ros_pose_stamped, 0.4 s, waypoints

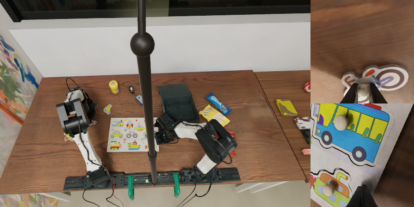R 206 -37 20, 10 42 -90, 29 -88 -37, 0. L 354 383 18, -13 3 -99, -28 -96 0, 12. Camera -199 1 997, 56 -3 -82, -5 -100 0
right_pose: {position: {x: 0.2058, y: -0.0369, z: 0.0199}, orientation: {x: -0.966, y: -0.134, z: -0.078, w: 0.205}}
right_gripper: {position: 0.0000}
left_pose: {position: {x: 0.3541, y: 0.3831, z: 0.0178}, orientation: {x: -0.988, y: 0.140, z: 0.065, w: 0.007}}
left_gripper: {position: 0.0116}

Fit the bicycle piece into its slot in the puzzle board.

right_pose: {position: {x: 0.1992, y: -0.0439, z: 0.0130}, orientation: {x: -0.969, y: -0.134, z: -0.068, w: 0.195}}
left_pose: {position: {x: 0.3563, y: 0.3683, z: 0.0650}, orientation: {x: -0.984, y: 0.174, z: 0.043, w: 0.015}}
left_gripper: {position: 0.0000}
